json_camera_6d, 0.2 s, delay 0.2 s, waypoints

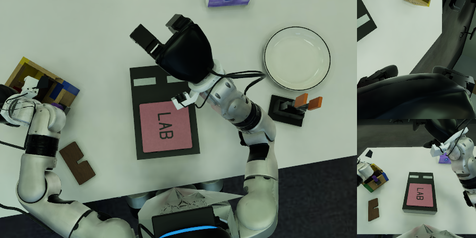R -55 -142 513, -68 -34 65, -62 -20 -76, 55, tips -32 53 130, -33 116 124, -56 44 53. L -383 -39 727, 14 -6 99, -87 -49 10, 7, tips 20 76 119, 26 95 121, 53 41 49. Camera 780, 0 -12 -99
{"right": {"position": [-0.055, -0.142, 0.513], "rotation": [-0.391, 0.917, 0.076, -0.620, -0.202, -0.759], "gripper": 0.055, "thumb": [-0.032, 0.053, 0.130], "index": [-0.033, 0.116, 0.124], "middle": [-0.056, 0.044, 0.053]}, "left": {"position": [-0.383, -0.039, 0.727], "rotation": [-0.480, 0.869, 0.121, -0.865, -0.492, 0.096], "gripper": 0.007, "thumb": [0.020, 0.076, 0.119], "index": [0.026, 0.095, 0.121], "middle": [0.053, 0.041, 0.049]}}

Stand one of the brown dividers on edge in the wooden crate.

{"right": {"position": [-0.054, -0.143, 0.513], "rotation": [-0.392, 0.917, 0.072, -0.621, -0.206, -0.756], "gripper": 0.061, "thumb": [-0.031, 0.053, 0.130], "index": [-0.032, 0.115, 0.124], "middle": [-0.056, 0.044, 0.053]}, "left": {"position": [-0.382, -0.039, 0.729], "rotation": [-0.481, 0.868, 0.123, -0.864, -0.493, 0.101], "gripper": 0.000, "thumb": [0.020, 0.076, 0.119], "index": [0.026, 0.095, 0.121], "middle": [0.053, 0.041, 0.049]}}
